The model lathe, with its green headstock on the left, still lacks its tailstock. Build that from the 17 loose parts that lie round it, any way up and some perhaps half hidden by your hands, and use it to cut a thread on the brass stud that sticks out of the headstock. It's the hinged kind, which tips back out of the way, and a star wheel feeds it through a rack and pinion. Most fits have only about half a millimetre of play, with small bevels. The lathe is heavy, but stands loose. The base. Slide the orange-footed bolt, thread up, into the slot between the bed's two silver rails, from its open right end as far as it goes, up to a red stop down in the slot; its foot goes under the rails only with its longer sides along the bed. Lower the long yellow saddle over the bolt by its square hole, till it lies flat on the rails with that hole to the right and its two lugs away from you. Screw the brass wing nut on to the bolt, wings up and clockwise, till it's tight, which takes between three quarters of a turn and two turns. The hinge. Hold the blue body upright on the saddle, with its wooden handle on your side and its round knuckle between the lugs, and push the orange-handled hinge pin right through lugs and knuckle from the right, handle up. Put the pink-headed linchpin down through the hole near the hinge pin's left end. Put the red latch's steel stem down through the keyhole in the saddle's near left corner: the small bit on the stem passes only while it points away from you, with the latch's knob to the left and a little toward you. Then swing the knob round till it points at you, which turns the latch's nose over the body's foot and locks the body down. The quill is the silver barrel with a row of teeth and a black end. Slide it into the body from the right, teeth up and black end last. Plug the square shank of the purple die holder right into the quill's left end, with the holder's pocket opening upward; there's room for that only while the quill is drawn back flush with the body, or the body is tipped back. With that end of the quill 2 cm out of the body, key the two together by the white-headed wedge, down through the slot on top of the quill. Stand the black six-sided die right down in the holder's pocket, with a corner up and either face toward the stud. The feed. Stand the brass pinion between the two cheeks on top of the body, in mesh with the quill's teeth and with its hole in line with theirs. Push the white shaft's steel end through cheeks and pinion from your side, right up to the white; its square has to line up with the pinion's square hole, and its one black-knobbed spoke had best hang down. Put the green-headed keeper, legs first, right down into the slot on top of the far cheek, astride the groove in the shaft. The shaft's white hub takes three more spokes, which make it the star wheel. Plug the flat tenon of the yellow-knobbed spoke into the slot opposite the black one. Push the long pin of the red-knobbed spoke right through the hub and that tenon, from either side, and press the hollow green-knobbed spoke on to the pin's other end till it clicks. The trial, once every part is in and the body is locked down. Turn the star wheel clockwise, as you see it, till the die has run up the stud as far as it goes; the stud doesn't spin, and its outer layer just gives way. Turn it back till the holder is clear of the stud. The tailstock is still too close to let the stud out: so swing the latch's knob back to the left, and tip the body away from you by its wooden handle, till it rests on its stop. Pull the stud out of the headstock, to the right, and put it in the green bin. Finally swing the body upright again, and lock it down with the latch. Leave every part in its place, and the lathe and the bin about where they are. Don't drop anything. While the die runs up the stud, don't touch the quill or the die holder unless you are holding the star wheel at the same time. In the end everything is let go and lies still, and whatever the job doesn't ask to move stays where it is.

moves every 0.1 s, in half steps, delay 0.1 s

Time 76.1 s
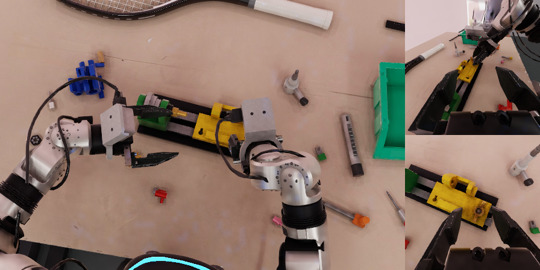C574 R524724314489583555598500520053e545695256 L490701307597520515516498401068e424686262

R484498499503452504500
R499496504504456501500
R503496505506456501500
R501496506506456501500
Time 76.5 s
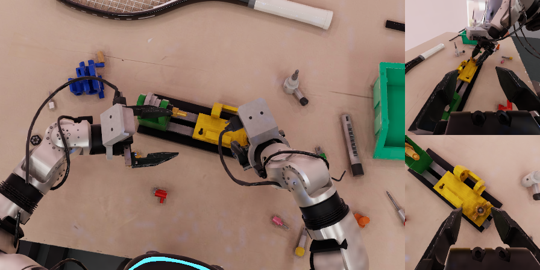C574 R521725313471582549588502548053e554687256 L490701307597520515516498401068e424686262

R505496507506456499500
R506494509506458501500
R512496510506458499500
R512494510506458501496
